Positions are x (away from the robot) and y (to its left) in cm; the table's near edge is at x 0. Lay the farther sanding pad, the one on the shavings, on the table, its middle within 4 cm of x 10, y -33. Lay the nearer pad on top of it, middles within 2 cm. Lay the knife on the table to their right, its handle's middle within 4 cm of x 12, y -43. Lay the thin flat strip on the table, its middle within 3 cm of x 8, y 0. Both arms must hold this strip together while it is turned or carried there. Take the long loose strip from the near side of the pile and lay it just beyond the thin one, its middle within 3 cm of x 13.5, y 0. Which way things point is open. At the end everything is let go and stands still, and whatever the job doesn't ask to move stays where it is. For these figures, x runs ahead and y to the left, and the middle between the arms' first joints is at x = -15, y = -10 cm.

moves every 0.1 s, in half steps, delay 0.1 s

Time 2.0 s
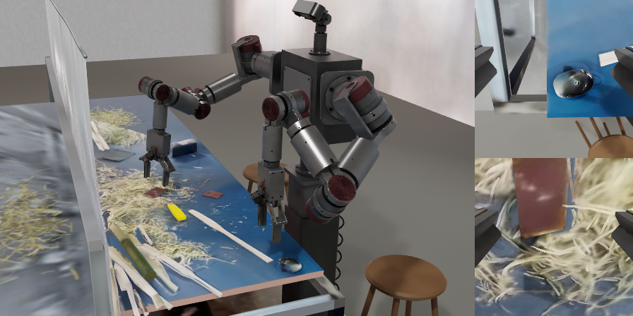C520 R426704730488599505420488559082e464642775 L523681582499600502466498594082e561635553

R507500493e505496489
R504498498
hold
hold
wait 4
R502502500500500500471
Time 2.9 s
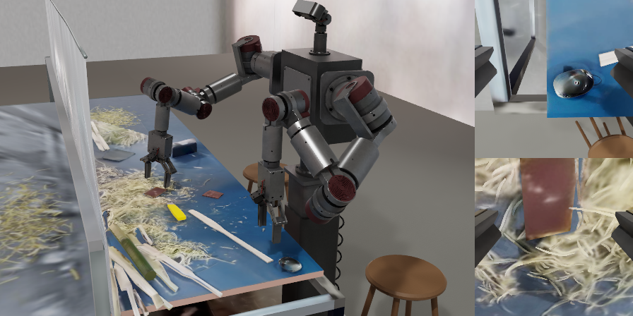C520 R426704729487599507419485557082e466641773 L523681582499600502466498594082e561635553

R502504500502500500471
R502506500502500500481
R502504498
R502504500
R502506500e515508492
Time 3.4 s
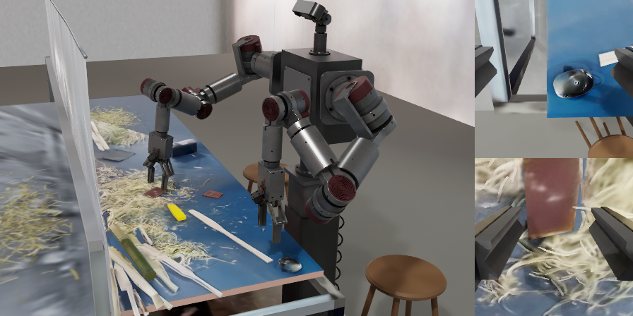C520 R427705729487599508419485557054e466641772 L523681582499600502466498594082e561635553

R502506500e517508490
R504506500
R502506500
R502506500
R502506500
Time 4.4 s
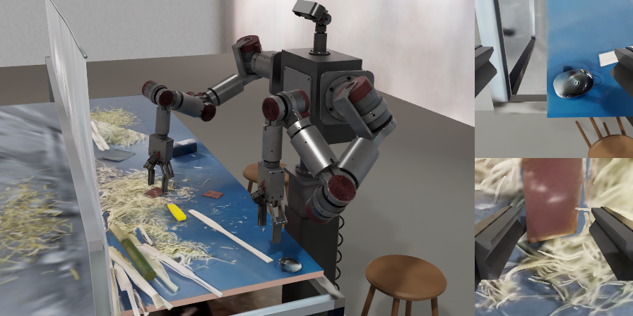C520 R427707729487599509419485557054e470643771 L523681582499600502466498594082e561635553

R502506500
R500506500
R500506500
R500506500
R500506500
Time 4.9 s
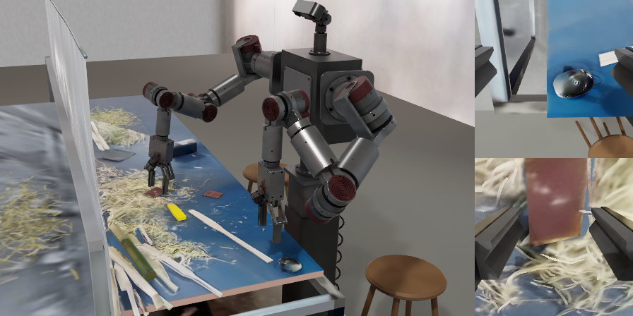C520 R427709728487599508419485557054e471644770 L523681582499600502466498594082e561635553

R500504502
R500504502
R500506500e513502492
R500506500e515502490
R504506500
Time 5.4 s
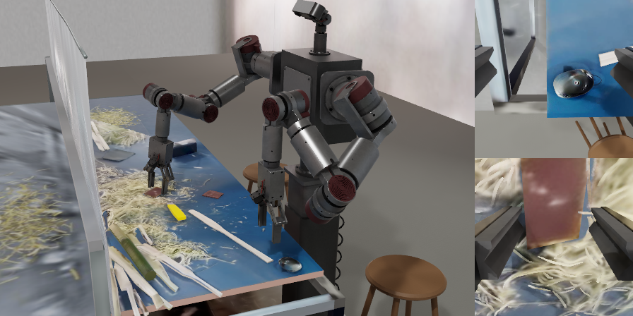C520 R427710729487599509419484557054e472644770 L523681582499600502466498594082e561635553

R502504500
R502504500
R502504500
R500506500
R500506500
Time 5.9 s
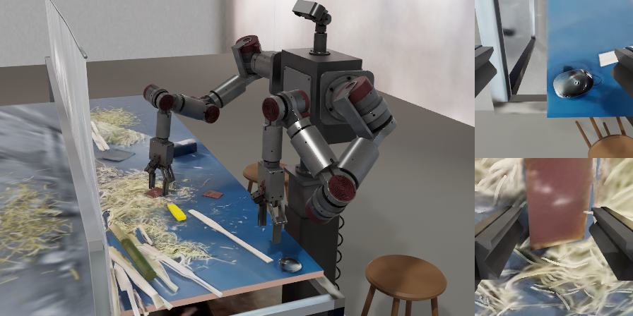C520 R427711729487599508419485557054e473645769 L523681582499600502466498594082e561635553

R500504500
R500504500
R500504500
R500504500
R500506500
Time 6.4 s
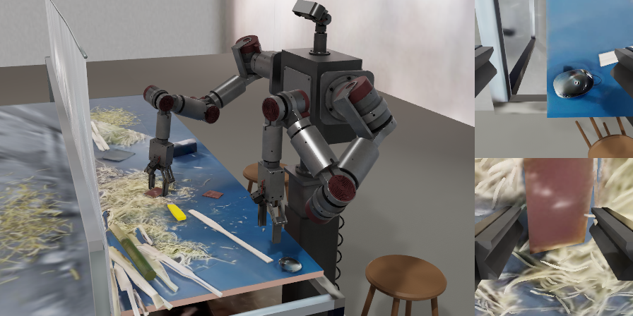C520 R427712728487599508419485557054e473645769 L523681582499600502466498594082e561635553

R500500500
R500500500
R500500502
R500498502
hold
R502498500500500500493
R502496500500500500493
R500498502500500500478
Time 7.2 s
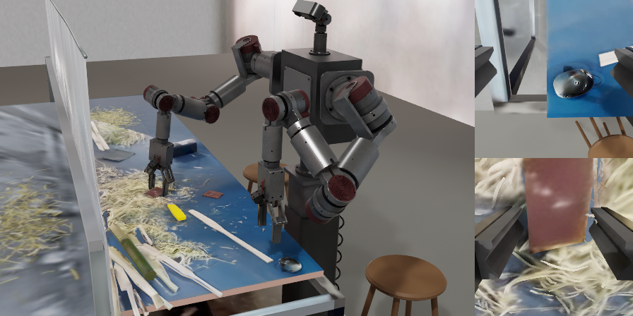C520 R427711729487599508419485557051e473645769 L523681582499600502466498594082e561635553

R500498500500500500481
R500500500500500500486
R500500500500500500488
R500500500500500500488
R500500500500500500488
R498494502
R500486500
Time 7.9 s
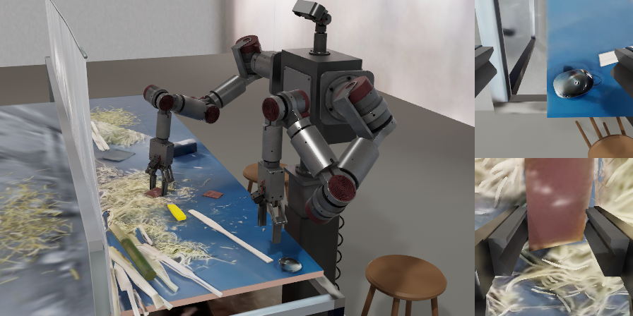C520 R428711729487599508419485557043e473645769 L523681582499600502466498594082e561635553

R500462500
R500440500
R498460498
R498490498
hold
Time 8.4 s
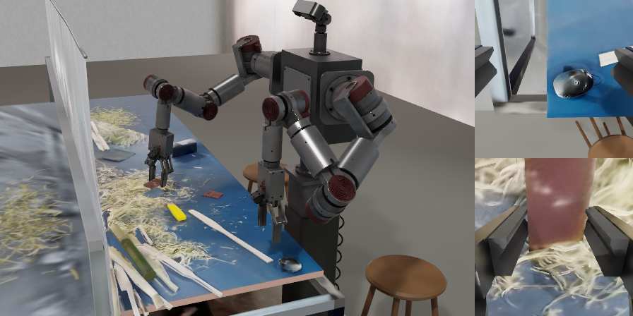C520 R427702728487599508419485556043e471642768 L523681582499600502466498594082e561635553

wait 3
R502500500500496500490e498502502
R506500497496486498490e497508510
R515500494493474495490e494518521
R526502495491460495490e492526533
R536502498489446495490e493536543
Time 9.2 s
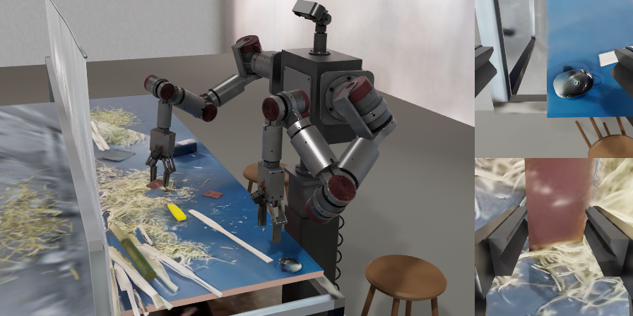C520 R430702727488599503411488544043e471644771 L523681582499600502466498594082e561635553

R553508508491436495490e494542553
R568512516494428497490e495544559
R584514529496418498490e497544565
R598520545500412496490e500542568
R607524558504412496490e502538568
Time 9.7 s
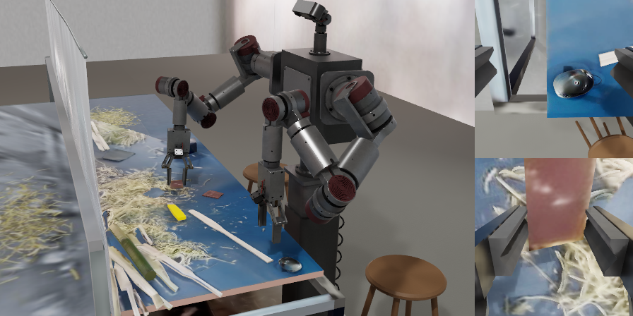C520 R447704730495599490403492477043e469655785 L523681582499600502466498594082e561635553

R607526570506416495490e503532564
R601526575506422495490e507528560
R585524573507432495490e506522552
R565518561507448495490e504514538
R539510540504472496490e503508524
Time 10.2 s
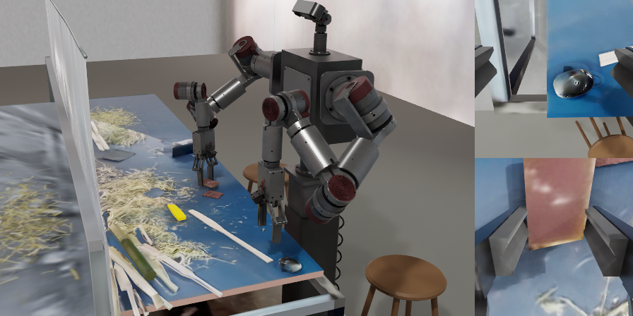C520 R471709745504600494439497421042e470662799 L523681582499600502466498594082e561635553

R516504518502490498490e503504512
R505502506
hold
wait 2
R502504502
R502510502
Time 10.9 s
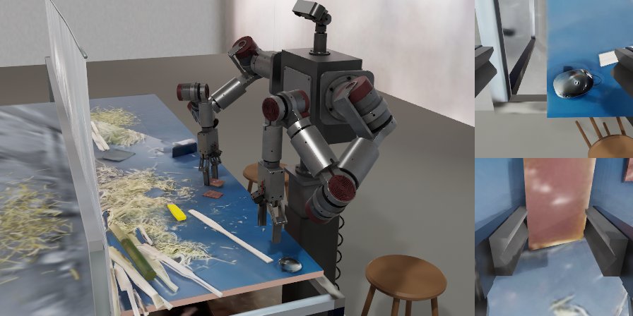C520 R476711751506600496449500414042e471663802 L523681582499600502466498594082e561635553

R502508502500498500490
R502504502500498500514e485492512
R500500502500498500513e485492510
R498498502500498500509
hold
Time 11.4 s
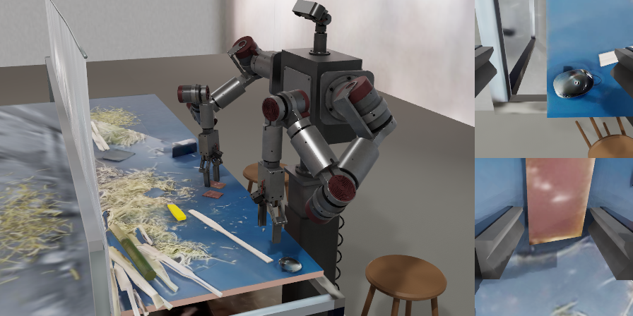C520 R477712751507600497450500413053e470662804 L523681582499600502466498594082e561635553

hold
hold
R500488500
R500476500
R500476498500500500510
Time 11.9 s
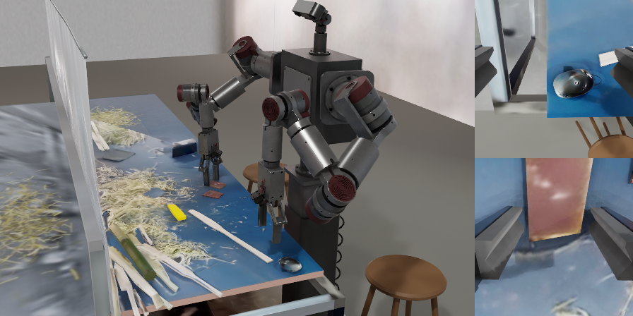C520 R476711751507600497450501413053e469662803 L523681582499600502466498594082e561635553

R500480498500500500510e474478499
R500488498498500500507e474482505
R494496501
hold
hold
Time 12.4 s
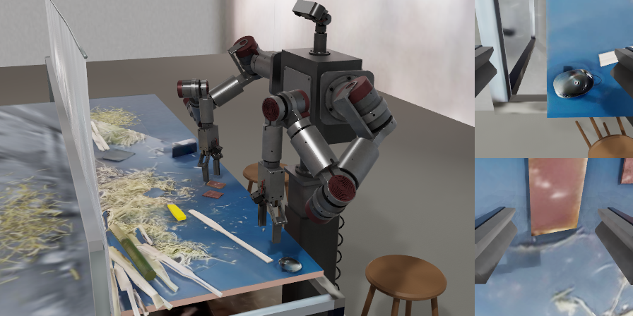C520 R476707751507600496450500413062e466659802 L523681582499600502466498594082e561635553

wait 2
R502500482e502498482
R507506441e510494447
R515510400500496504500e520488411
R519512385503494508500e530482394
R518510395503494512500e533478404
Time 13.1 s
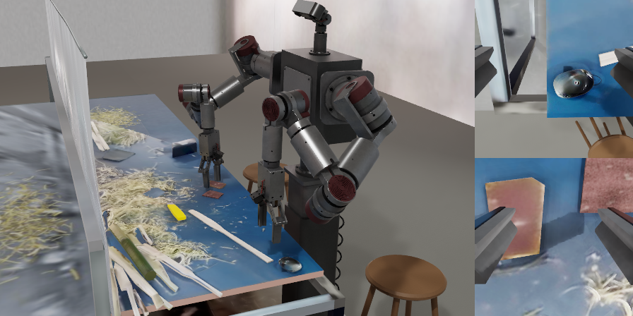C520 R478709737505600497451500413062e468657792 L523681582499600502466498594082e561635553

R516506430503494510500e525484435
R509500471e511492473
R503498494
hold
hold
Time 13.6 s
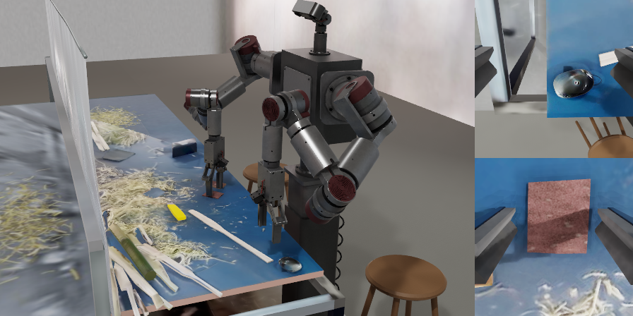C520 R480710725500600499454499411062e472655779 L523681582499600502466498594082e561635553

hold
R500502498
R500504498
R502504500
R502506500
R500506498
R500504498
R500504500
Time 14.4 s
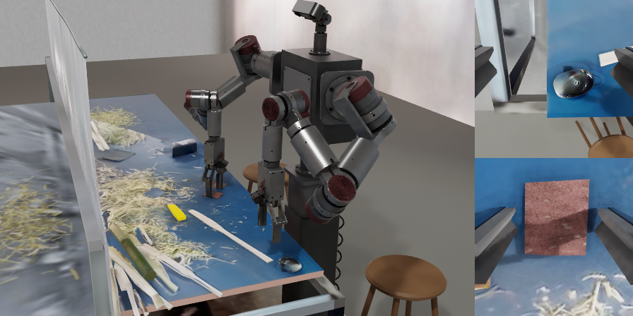C520 R480711725499600499454499411062e472655780 L523681582499600502466498594082e561635553

R500504500
R500506500
R500506500e510510503
R500506500e512510503
R502504500
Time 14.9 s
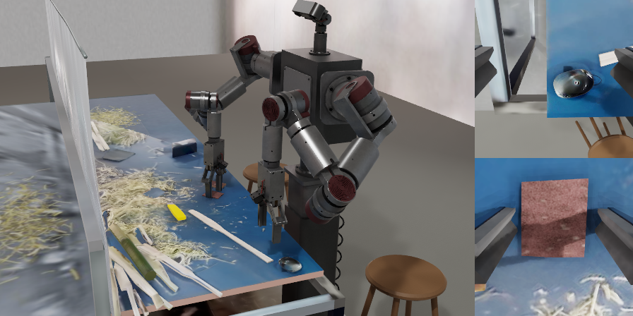C520 R480712725499600498454498411062e473656780 L523681582499600502466498594082e561635553

R502504500
R502504500
R502504500
R500504500
R500504500
hold
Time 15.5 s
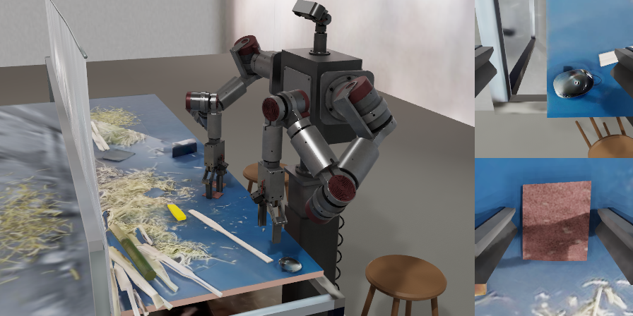C520 R480713725499600499454499411062e474656780 L523681582499600502466498594082e561635553

R500504500
R500504500
R500500500
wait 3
R500496500500500500493
R500492500500500500493
R500494498500500500472
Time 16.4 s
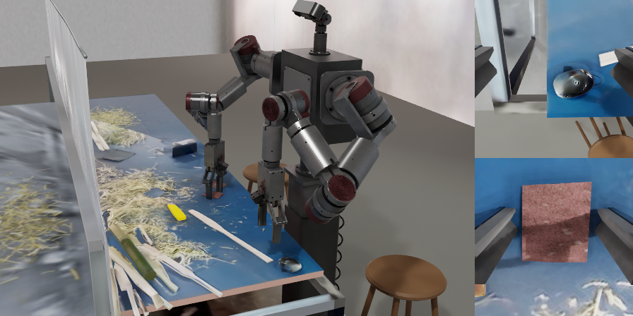C520 R480713725500600499454499411061e474657780 L523681582499600502466498594082e561635553

R500498498500500500476
R500496496498500500483
R500496496498500500485
R500498498500500500486
R500500500500500500486
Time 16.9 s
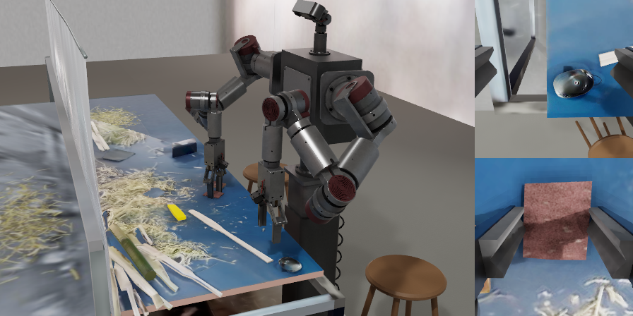C520 R480712725500600499454499411049e474656780 L523681582499600502466498594082e561635553

R500492500
R500486500
R500472500
R500460500
R500474498
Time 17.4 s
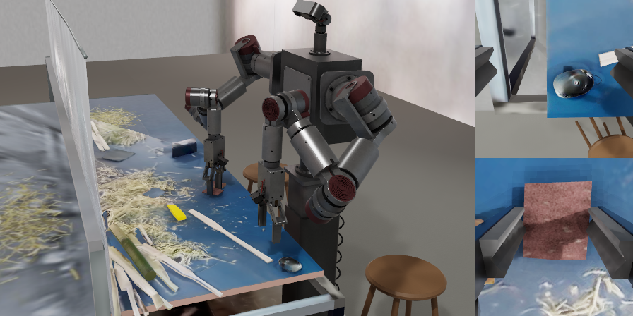C520 R480708726500600499453499412049e473655779 L523681582499600502466498594082e561635553

R500494498
hold
hold
R497500508500502500490e493500509
R496502537498510500490e478506537
R496508573496516500490e462512571
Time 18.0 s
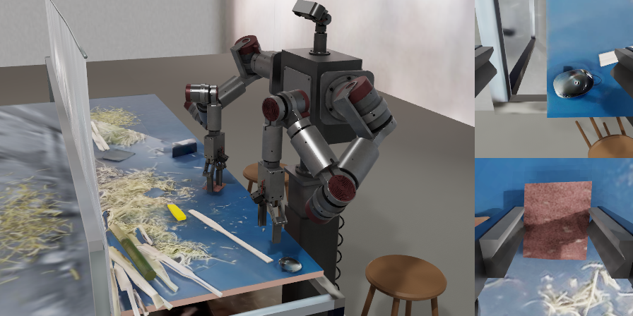C520 R480706727500600498451498413049e472654780 L523681582499600502466498594082e561635553

R500516601500516500490e458514591
R504518606504512500490e466510587
R503514578504506500490e479504561
R500506534e491502527
R499502508
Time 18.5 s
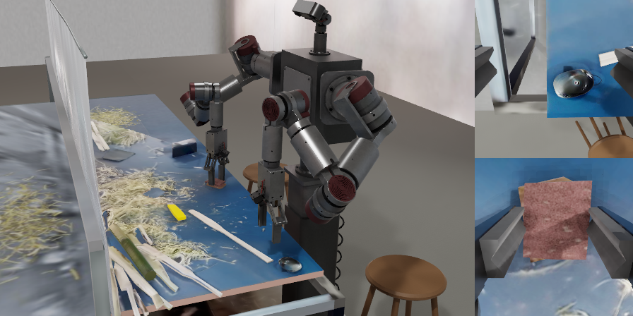C520 R481709747500600498442498418049e464656797 L523681582499600502466498594082e561635553

hold
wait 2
R500506500
R500510500
R500506502
R500502502500500500514
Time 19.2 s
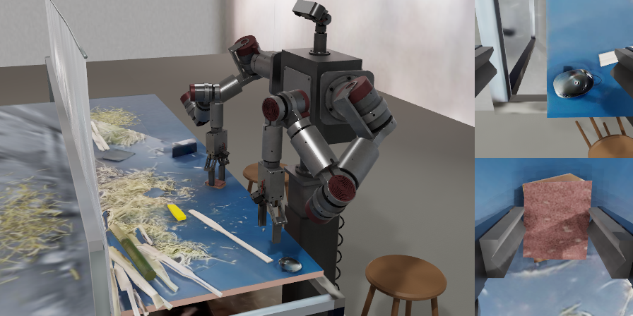C520 R481710748500600499442499418049e464657798 L523681582499600502466498594082e561635553

R500500500500500500512
R500500500500500500509
hold
hold
hold
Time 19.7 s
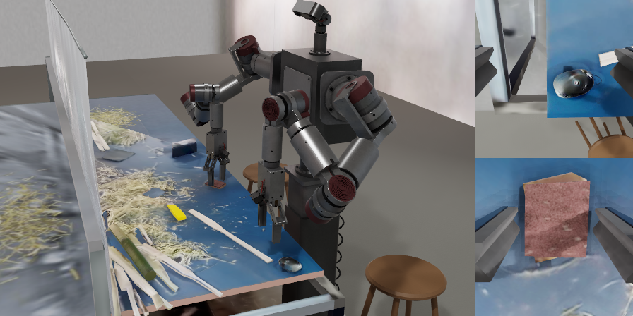C520 R481710748500600499442499418059e464657798 L523681582499600502466498594082e561635553

R500488500
R500476500
R500474498500500500487e484480486
R500476498500500500487e482478488
R498484498500500502491
R498494498
